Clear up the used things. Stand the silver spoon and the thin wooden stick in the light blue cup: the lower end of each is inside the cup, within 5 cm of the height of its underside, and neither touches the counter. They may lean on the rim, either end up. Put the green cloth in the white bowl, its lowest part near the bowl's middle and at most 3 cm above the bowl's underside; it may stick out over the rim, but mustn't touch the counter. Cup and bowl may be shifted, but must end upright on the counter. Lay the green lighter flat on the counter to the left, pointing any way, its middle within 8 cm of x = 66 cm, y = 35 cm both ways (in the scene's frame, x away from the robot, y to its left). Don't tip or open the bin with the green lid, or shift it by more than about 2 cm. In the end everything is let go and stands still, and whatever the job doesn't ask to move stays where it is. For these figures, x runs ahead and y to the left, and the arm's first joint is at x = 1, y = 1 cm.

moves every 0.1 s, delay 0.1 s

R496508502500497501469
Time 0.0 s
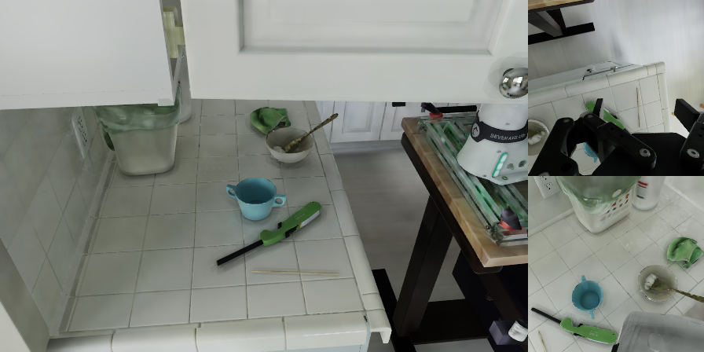C539 R561605426507598480488481403088e662523490

R492517503501495501469
R484534506502489503472
R476548509503484504483
R468564513504478506494
R464574515505475506500
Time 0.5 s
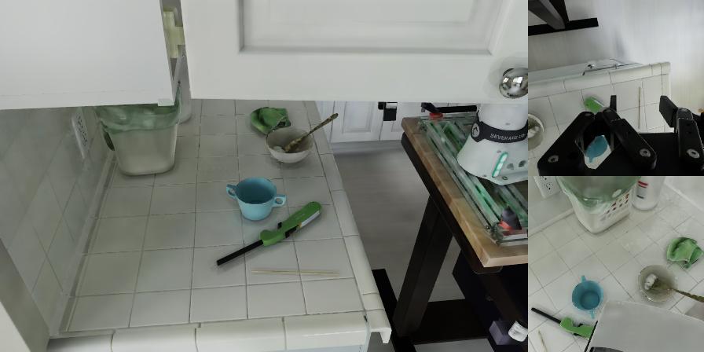C539 R556616428506598483500483401058e656522488

R461579517505472506500
R460581518505471506500
R459580518505471505500
R459580518505470505500
R459579518505470505500
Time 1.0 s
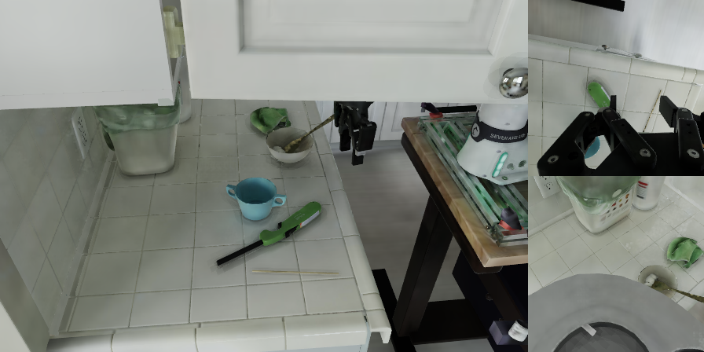C539 R543646434504600491533490406058e636524484

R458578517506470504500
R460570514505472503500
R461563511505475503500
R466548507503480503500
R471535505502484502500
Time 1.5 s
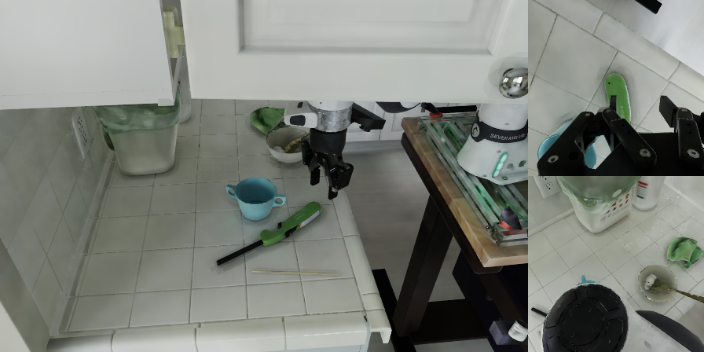C539 R533672440502600499561498421058e615530480

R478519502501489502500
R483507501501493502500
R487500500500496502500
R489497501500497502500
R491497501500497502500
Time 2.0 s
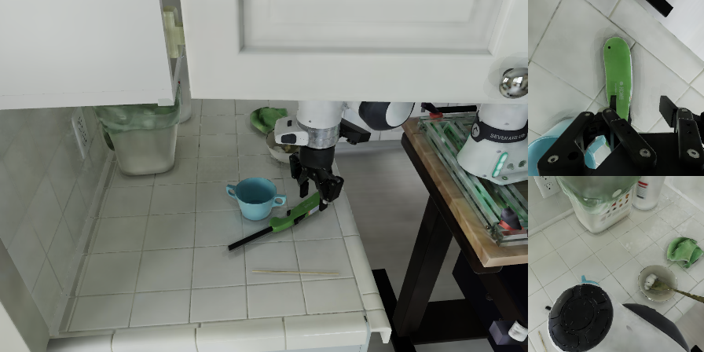C539 R530678441502600500566499425058e608534478

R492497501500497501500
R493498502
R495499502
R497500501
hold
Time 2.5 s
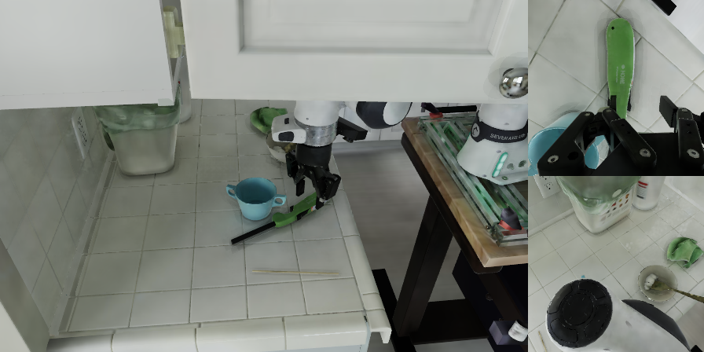C539 R527677441500600499568499427058e608534478

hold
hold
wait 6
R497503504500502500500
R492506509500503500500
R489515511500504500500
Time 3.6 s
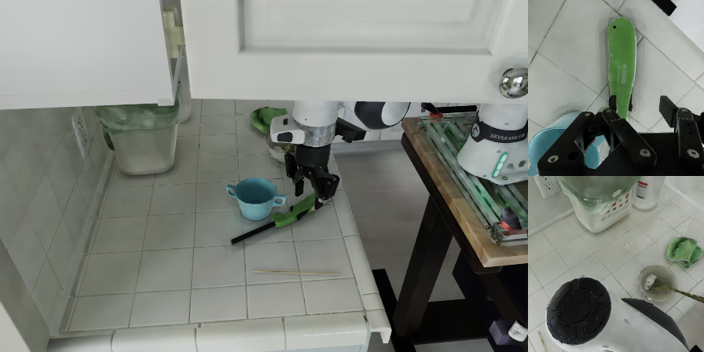C539 R527677441501600500568499427058e607535478

R487524512500504500500
R490528509500503501500
R492528504
R494524500
R495519499
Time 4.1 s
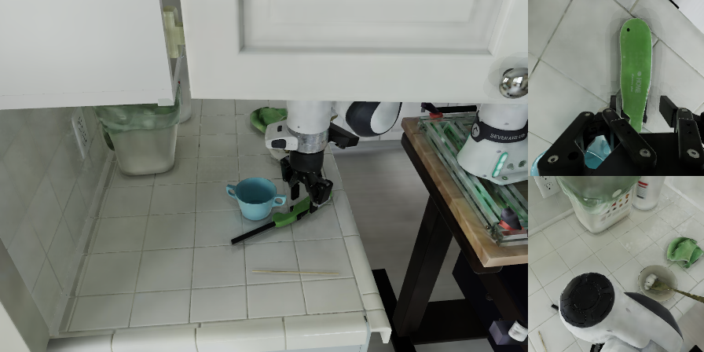C539 R525684445502600500567499426058e602538478

R494511498500502502500
R494506499500503502500
R495502499500503502500
R496501499500503502500
R497501499500503502500
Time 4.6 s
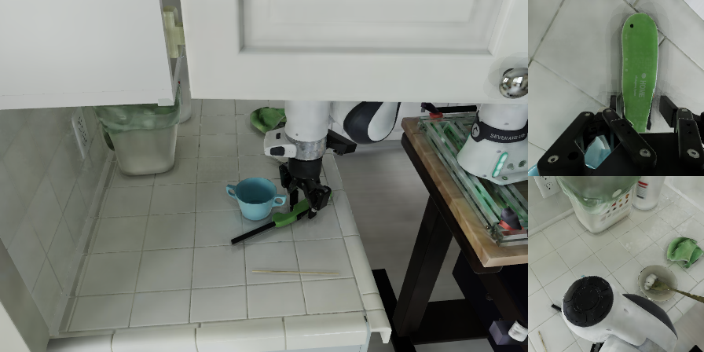C539 R525688445502600500567499426058e599540478

R497501499500503502500
R497501499
R498501499
hold
hold
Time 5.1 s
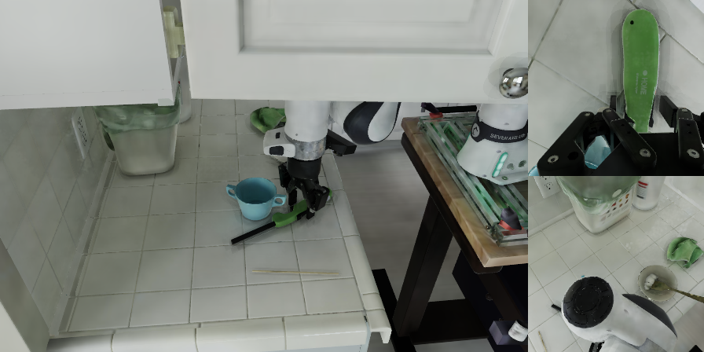C539 R523688445501600500565500424058e599541477

hold
hold
hold
R501500500500499500460
R501500500500499500460
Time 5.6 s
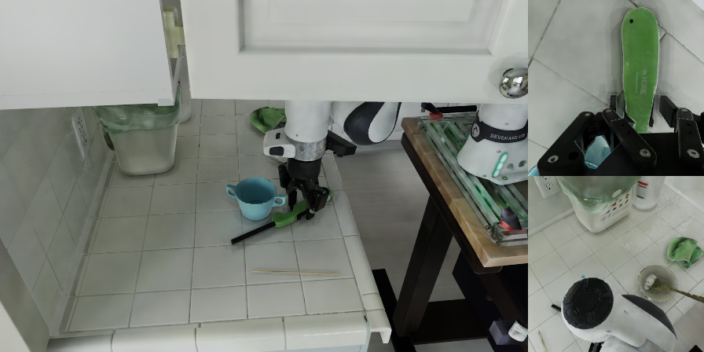C539 R523688445500600500565500424055e599541477

R501500500500500500460
R501500500499500500460
R501500500499500500465
R501500500499500500465
R501500500499500500465
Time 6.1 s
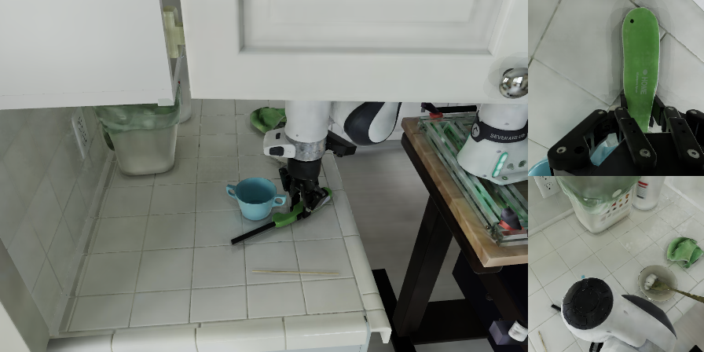C539 R523688445500600500565500424035e599541477

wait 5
R502500500
R502500500
R502500500
R508497495
R513495489
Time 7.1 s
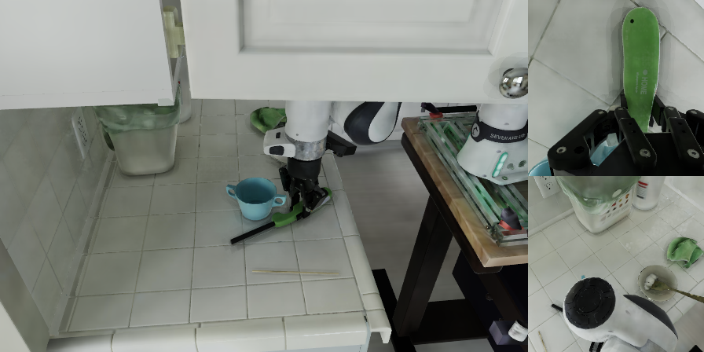C539 R523688445500600499565500424035e600540477

R520488480
R524482472
R518467461501502500490
R510453455502505500490
R495447444502514500490
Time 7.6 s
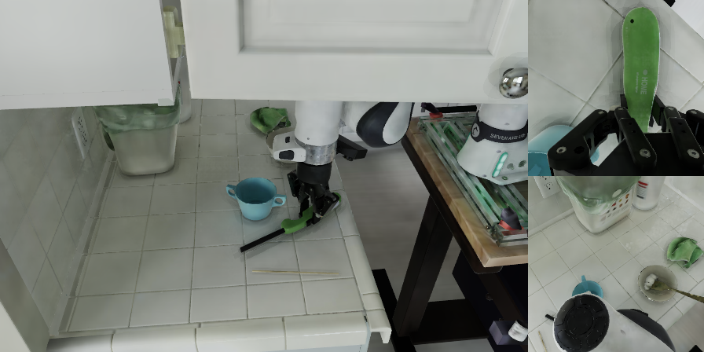C539 R529684435500600498566498425035e602539475

R481447437502522500490
R468457429502528499490
R462469424502532499490
R457487421502534498490
R454502420503535498490
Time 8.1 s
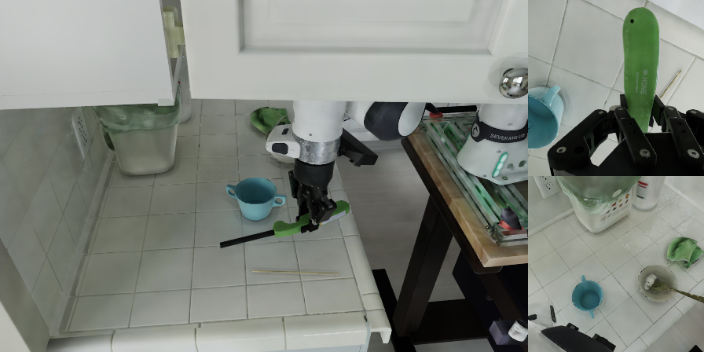C539 R522668410499600497540498409035e604540468

R453521422503536498490
R453533424503536498490
R458541436503531498490
R463544447504526499490
R472539465504518499490
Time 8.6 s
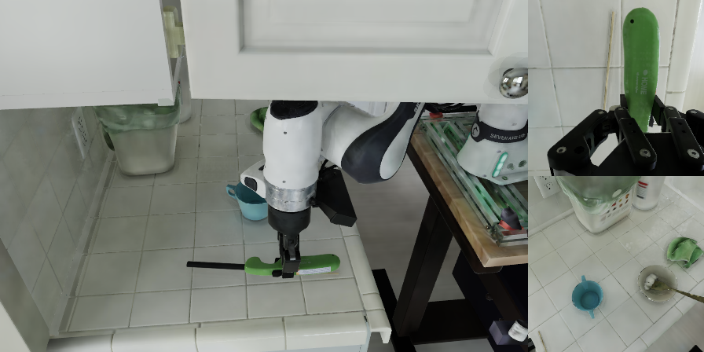C539 R511678385500600497503497400035e594556455

R479533478504512500490
R486523488503507500490
R490515493503505500490
R492505495503503501490
R493499495503503501490
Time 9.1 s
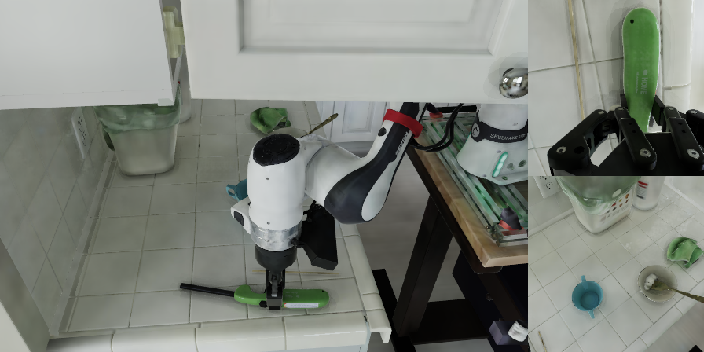C539 R508688381501600497495497400035e589567449

R494499496503503501490
R495499496503503501490
R495499496503502501490
R496499496503502501490
R497499497503502500490
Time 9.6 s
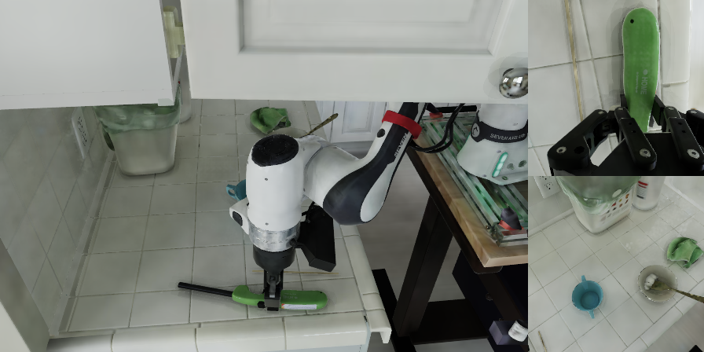C539 R507688380500600497494497400035e589568449

R498499498
R498499499
R498499501
R499499502
R500500502
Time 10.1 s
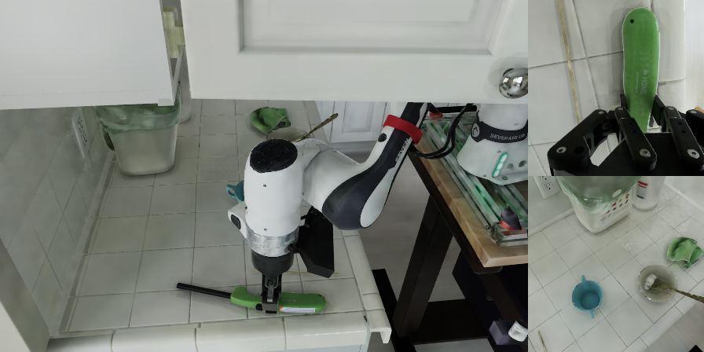C539 R506688379500600500492500400035e589570447

R501500502
hold
hold
R501500501500500500523
R501499501500500500523
R501499501500500500523
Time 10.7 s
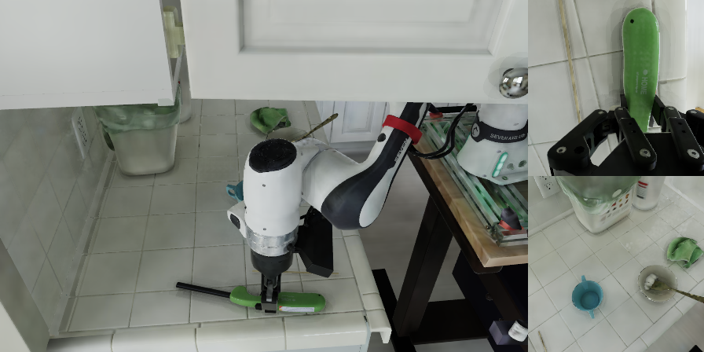C539 R506688379500600500492500400038e589570447

R501499501500500500516
R501500501500500500506
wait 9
R501492500
R500486500
R500473503
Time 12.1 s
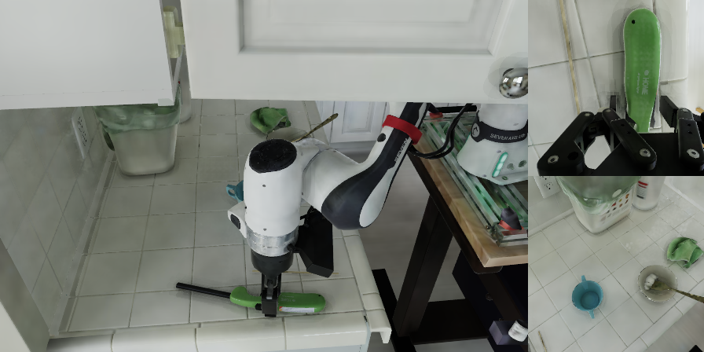C539 R506688380500600500492500400058e589570447

R501462507
R504460524500498500500
R506462541501497499500
R509478551501496499500
R510493554500495499500
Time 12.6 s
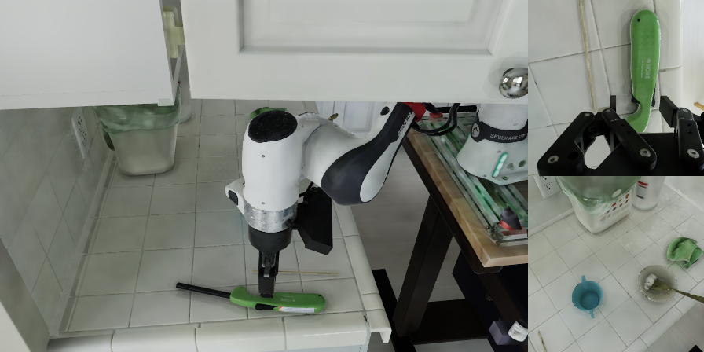C539 R505676387499600500492500400058e592562452

R510504545500495499500
R509510534499495500500
R507508518499495500500
R504503507499496501500
R502499500498496501500
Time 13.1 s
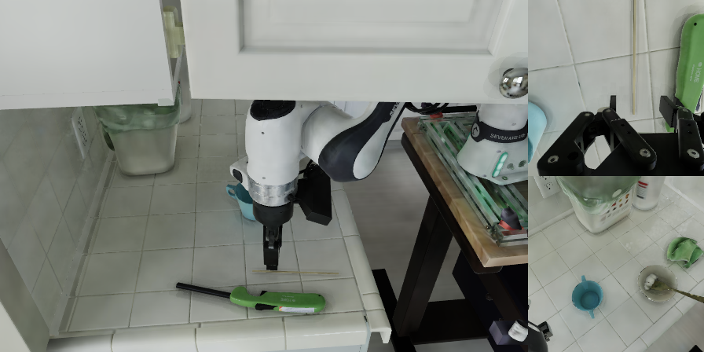C539 R507678400501600501494501400058e593555457

R500497498498497501500
R499496499498497501500
R498497500499497501500
R498497500
R499498500
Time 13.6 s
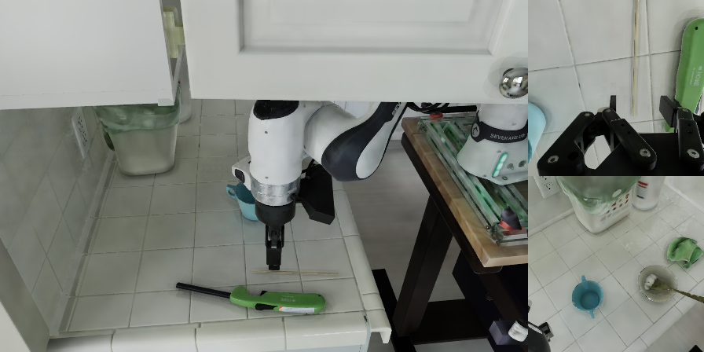C539 R507678399500600500496500400058e593555458

hold
hold
hold
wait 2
R499507499499501500490
R499513499499501500490
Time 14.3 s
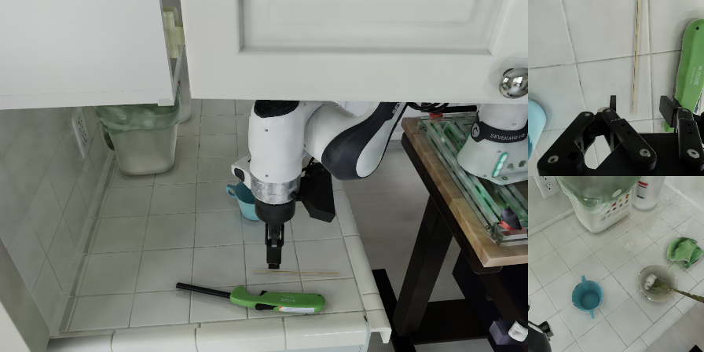C539 R507678400500600500497500400055e593555458

R499520498500500500493
R499523498
R497524496
R496520496
R496517496
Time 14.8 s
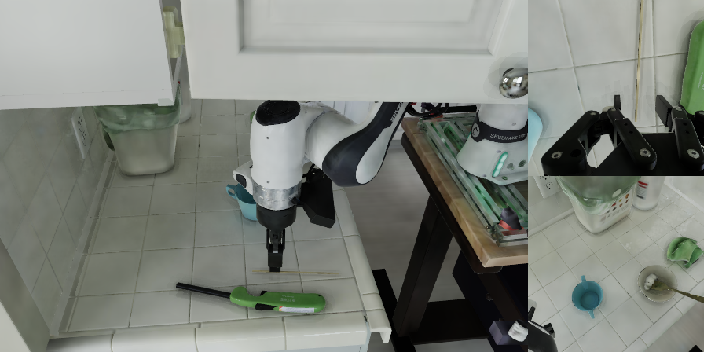C539 R508682400500600500497500400048e592556457

R495515496
R495515495
R495514495
R495515495
R494515495
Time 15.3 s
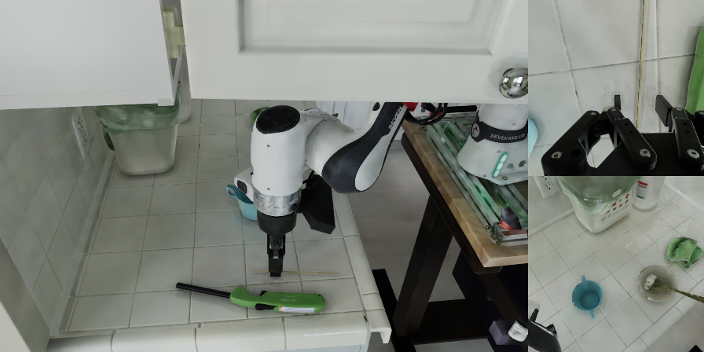C539 R508686400500600500497500400048e591557457

R494513495
R494510495
R494508495
R494506495
R494506495
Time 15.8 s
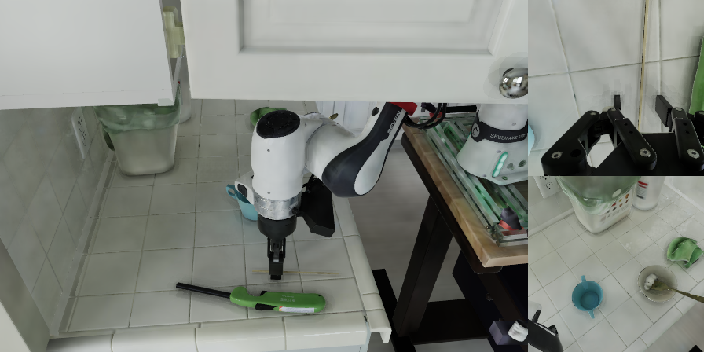C539 R508688400501600500497500400048e591559456

R494506495
R494506495
R494505496
R496503497
R498501498
hold
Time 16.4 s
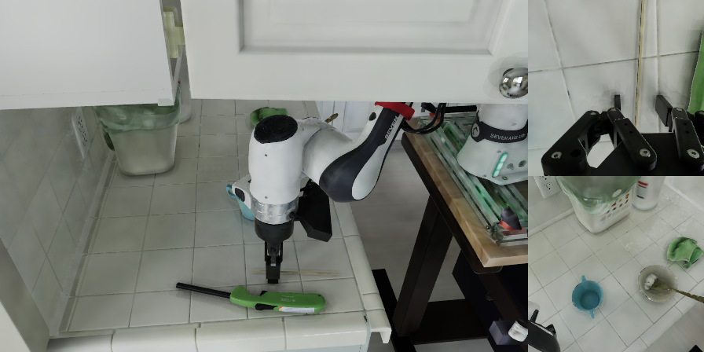C539 R507689399500600500497500400048e590560455

hold
R502500502
R502500502
R502500502
R502500502
R502500502
R502500502
R502500502
R502500502500501499460
R501500502500501499460
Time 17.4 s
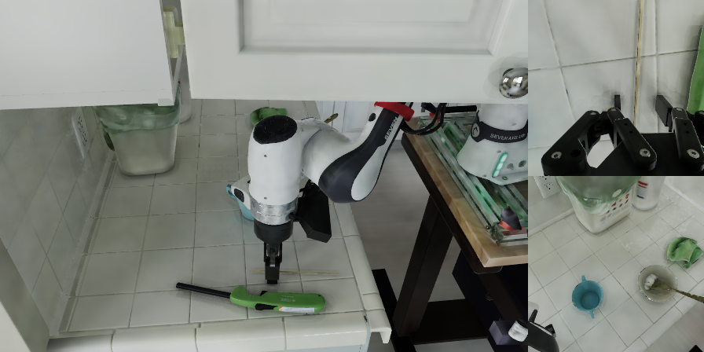C539 R506689399500600500497500400047e590561455

R501500501500501500460
R502502500500500500465
R502503500499500500476
R502503500499500500486
R502503499
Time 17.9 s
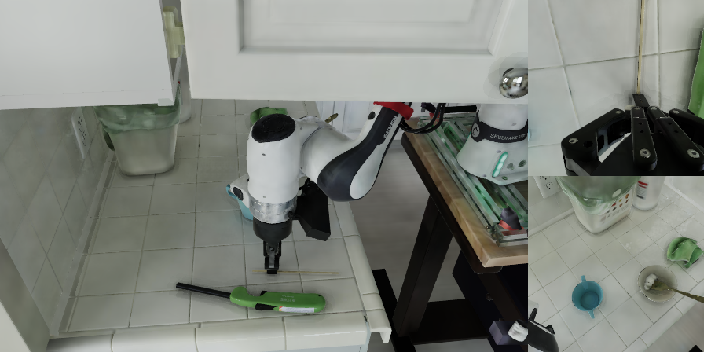C539 R506689399500600500497500400003e590560455

R502502499
R502502499
R502502499
R502502499
R502502499
R502502499
R502502499
R502502499
R502502499
R502502499
R502502499
R502502499
R502502499
R502494499
R502486500499501500498
R500469506502505502498
R498452513504509503498
R494432528509517507498
R491418542514523509498
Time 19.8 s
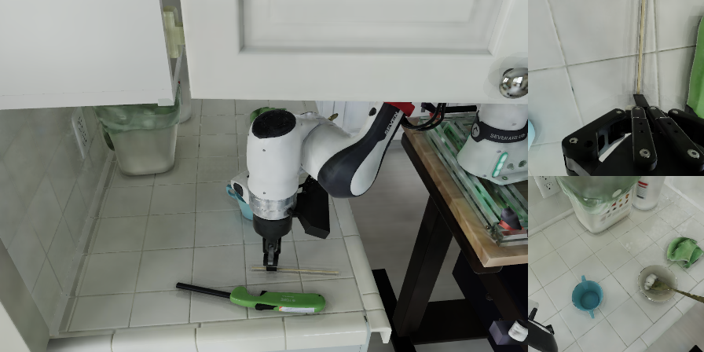C539 R505685401499600501492501400002e592558456

R490413554517528512498
R491414560518531513498
R490427570518534516498
R488439576518536518498
R486457583516536520498
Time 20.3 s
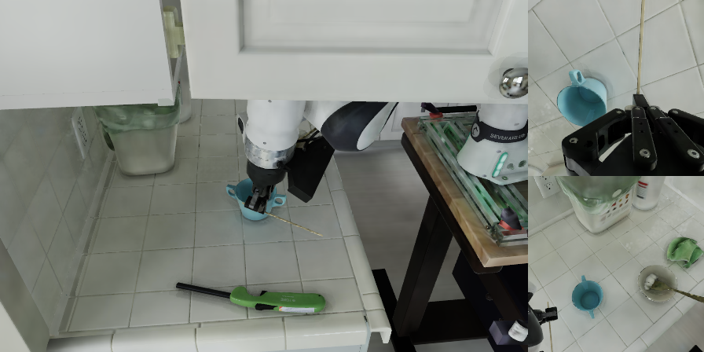C539 R498658423488596526453518414002e601547458

R484470586515536521498
R484476587513535523498
R483477586513534525498
R485475576511529524498
R486474565509525523498
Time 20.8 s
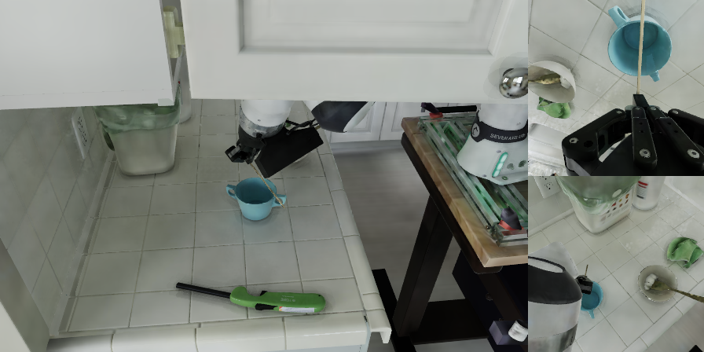C539 R492653452481585549420515442002e604544459

R489476547506519519498
R492478533504514515498
R495481516502508510498
R497484506501504507498
R498485500500502505498
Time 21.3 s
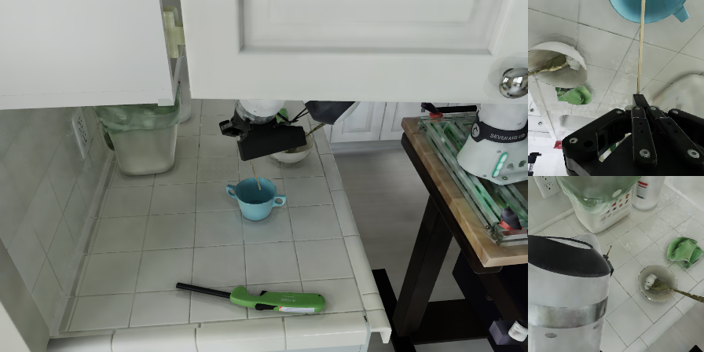C539 R488650469478578559408503462002e604543460

R498486499500501504498
R498486500500500503498
R498486500500500503498
R498487500
R499490500
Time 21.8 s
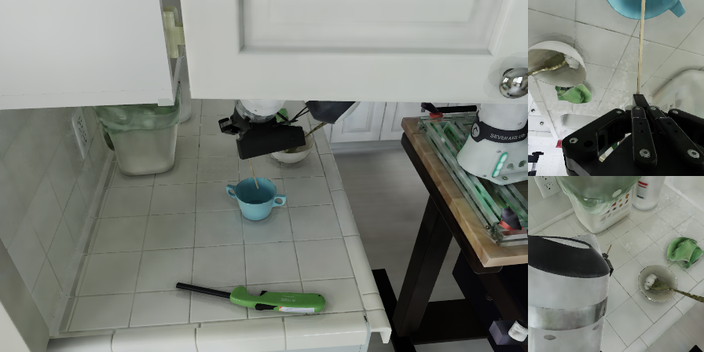C539 R487648469477577560407501463002e605543460

R501495500
R502499500
R502501500
R501502500
hold
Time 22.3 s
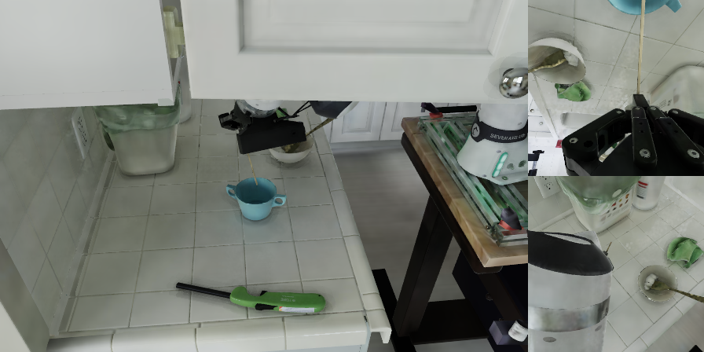C539 R488646469476577559407500463002e606542460

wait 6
R499508498
R500515496
R500526494501500500498
R501536491
R501540490
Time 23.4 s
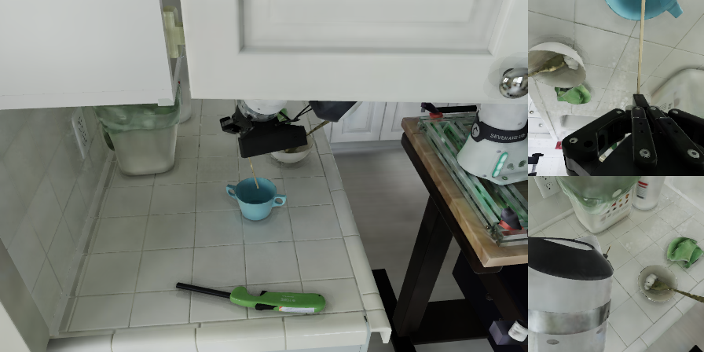C539 R488649468476577559407500462002e605542460

R500540490502500500498
R500534492
R499528493
R498522494
R497518494
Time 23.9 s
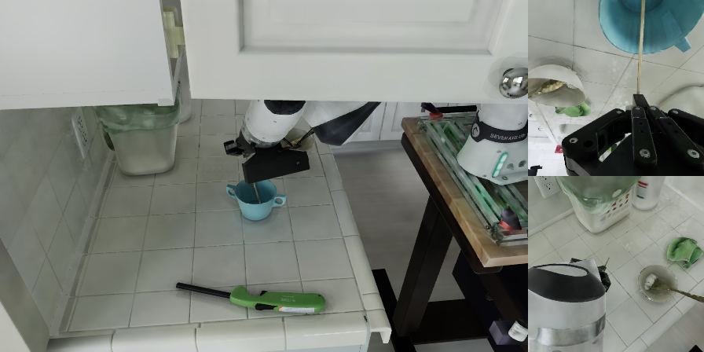C539 R490661465476576560407500462002e602547456

R497512496
R496508497
R495505497
R495504498
R495504498
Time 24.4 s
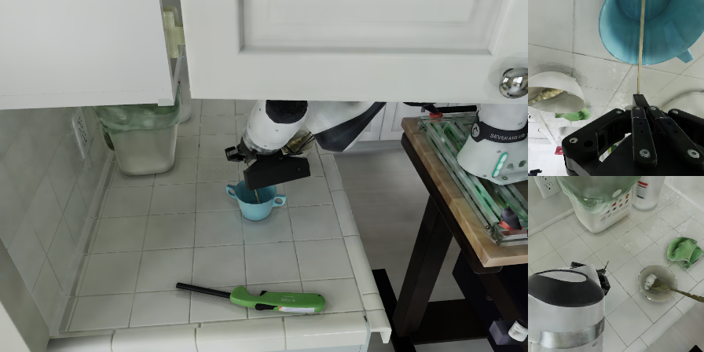C539 R490664464476576560407500462002e601549454

R495504498
R495504498
R496503498
R497502499
hold
hold
